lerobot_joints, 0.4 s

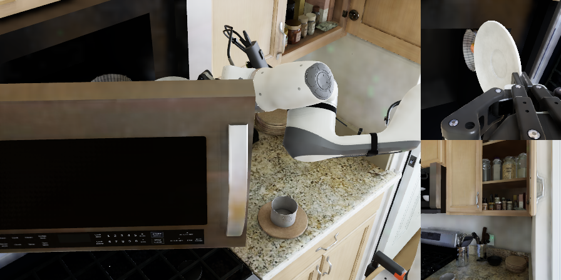R joints 38 -14 9 -104 -36 142 -47, 475 454 701, 82 30 -49, -44 -20 -87, 6. Camera -309 922 1353, 64 -42 -65, -55 -83 0
{"j1.pos": 38.1, "j2.pos": -14.1, "j3.pos": 9.5, "j4.pos": -103.9, "j5.pos": -35.5, "j6.pos": 141.7, "j7.pos": -46.9, "grip.pos": 6}

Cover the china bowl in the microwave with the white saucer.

{"j1.pos": 38.8, "j2.pos": 13.7, "j3.pos": 9.0, "j4.pos": -69.5, "j5.pos": -33.4, "j6.pos": 135.6, "j7.pos": -52.5, "grip.pos": 0}
